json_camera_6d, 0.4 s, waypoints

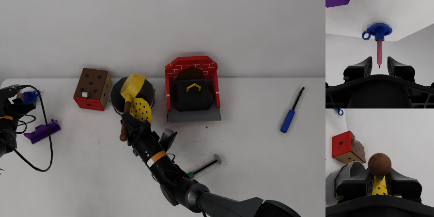R -98 31 655, -60 -70 39, 22 -61 -76, 17. L -473 -26 765, -32 -51 80, -93 33 -16, 32. Camera 776, 0 -44 -90
{"right": {"position": [-0.098, 0.031, 0.655], "rotation": [-0.769, 0.374, -0.519, 0.217, -0.611, -0.761], "gripper": 0.017}, "left": {"position": [-0.473, -0.026, 0.765], "rotation": [0.183, 0.792, 0.582, -0.931, 0.330, -0.156], "gripper": 0.032}}

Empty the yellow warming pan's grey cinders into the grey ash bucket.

{"right": {"position": [-0.104, 0.033, 0.664], "rotation": [-0.778, 0.552, -0.299, -0.022, -0.500, -0.866], "gripper": 0.000}, "left": {"position": [-0.473, -0.026, 0.765], "rotation": [0.184, 0.791, 0.583, -0.931, 0.330, -0.156], "gripper": 0.032}}
